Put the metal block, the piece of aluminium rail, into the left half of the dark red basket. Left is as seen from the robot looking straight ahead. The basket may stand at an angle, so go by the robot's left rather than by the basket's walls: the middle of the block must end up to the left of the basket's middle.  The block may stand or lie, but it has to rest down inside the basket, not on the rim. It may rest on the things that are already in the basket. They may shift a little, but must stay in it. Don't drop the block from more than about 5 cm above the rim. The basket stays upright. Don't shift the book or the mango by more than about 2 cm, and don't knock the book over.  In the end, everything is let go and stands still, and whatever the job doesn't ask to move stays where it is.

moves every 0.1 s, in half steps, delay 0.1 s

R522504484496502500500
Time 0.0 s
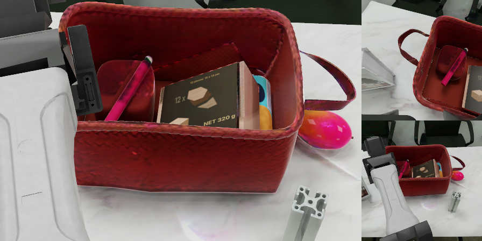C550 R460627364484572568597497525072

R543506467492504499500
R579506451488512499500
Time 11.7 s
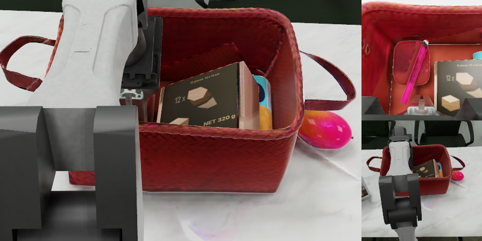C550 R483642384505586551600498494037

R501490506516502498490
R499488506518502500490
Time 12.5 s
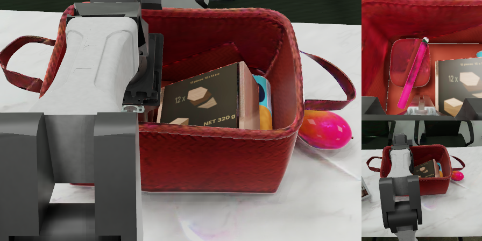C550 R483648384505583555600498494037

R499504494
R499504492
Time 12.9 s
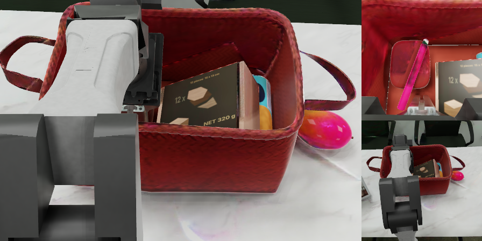C550 R483648385505582556600498494037

R499504492
R499504492
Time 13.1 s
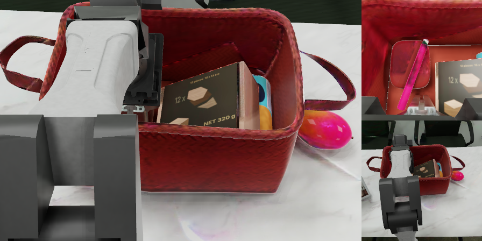C550 R483648384505582557600498494037

R499504492
R499504492
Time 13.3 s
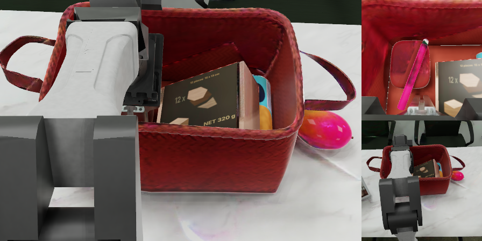C550 R483648384505582557600498494037

R499504494
R499504494
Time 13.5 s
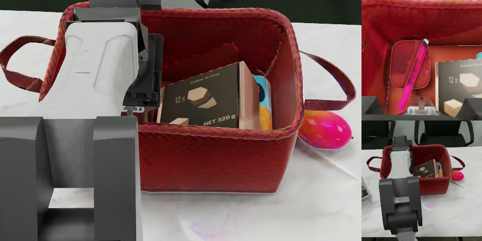C550 R483648384505582557600498494037

R499502494
R499502494
R499502494
R499502494
R499502494
R499502494
R499502494
R499502494
R499502494
R499502494
R499502494
R499502494
R499502494
R499500494496500500516
R499498494496500500516
R499482472492500501515
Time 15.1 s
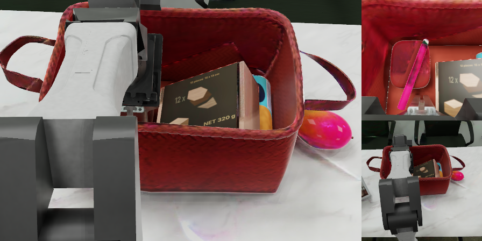C550 R483648384505583556600498494043

R499460458492502501500
R500424462
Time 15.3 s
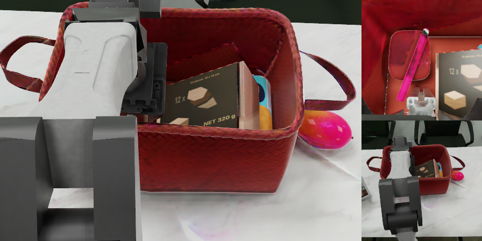C550 R483650379505587550600497494053

R499388470510502501500
R499368472514502500522
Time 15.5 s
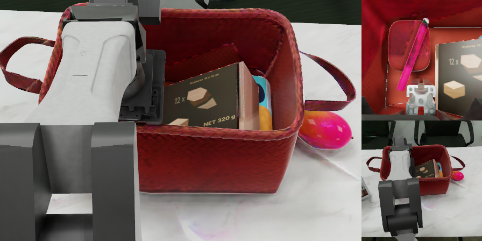C550 R483648375505589546600497495051

R499362476518502500522
R499368492522502502513
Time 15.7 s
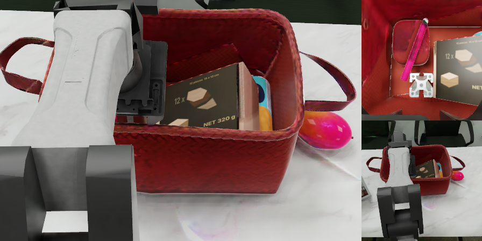C550 R483640371505589545600497495068

R500374502526502501500
R500406514524502501500
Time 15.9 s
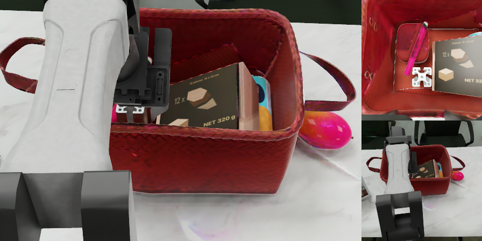C550 R482632368505588547600497495075

R500432518522502502500
R500452522520502500500
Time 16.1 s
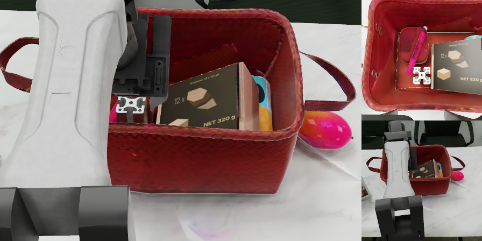C550 R482628367505588548600497495074

R501456528520502500500
R501454532522502502500
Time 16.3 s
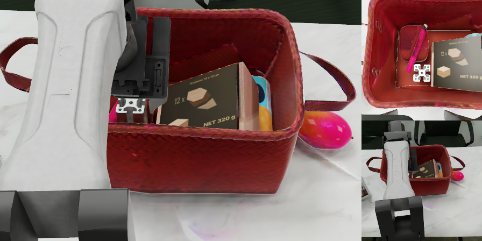C550 R482628366505588547600497495074

R502452534524502501500
R501456532522502500500
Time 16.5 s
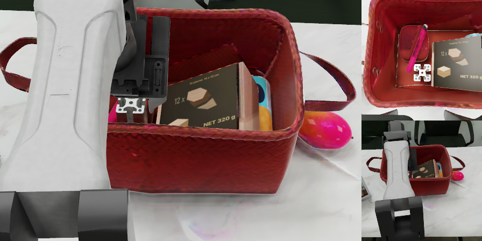C550 R482627367505588548600497495074

R503466528520502500500
R503476524516502500500
